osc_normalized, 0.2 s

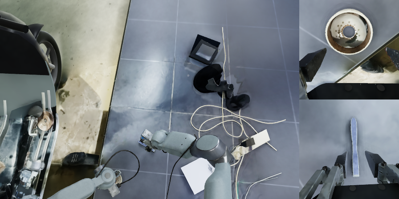R 486 -4 205, 16 23 -96, 83 -55 0, 36. L 282 216 247, 12 10 -99, -58 81 1, 101. Camera 79 -36 1670, 45 1 -89, -1 -100 -2

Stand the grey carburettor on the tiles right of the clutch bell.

[-0.047, -0.063, 0.119, 0.018, -0.002, 0.018, 0.29, -0.023, 0.156, 0.178, 0.056, -0.022, 0.107, -1.00]
